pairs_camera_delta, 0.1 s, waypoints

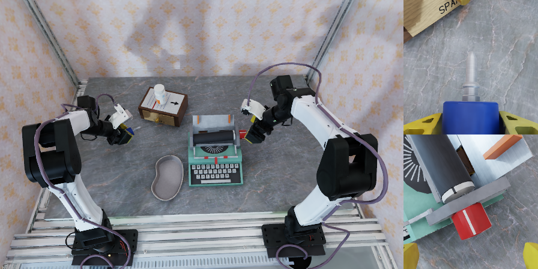R 177 -22 875, -49 33 81, 39 -75 53, 75. L -292 -6 960, 54 13 83, 57 67 -47, 34. Camera 866, 1 -56 -83

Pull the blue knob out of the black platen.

R: position x=+10 y=-3 z=+14 rotation rx=+2.3 ry=-18.3 rz=-13.2 grip=+1 | L: position x=-50 y=-9 z=+23 rotation rx=+1.0 ry=-5.1 rz=-4.9 grip=-14
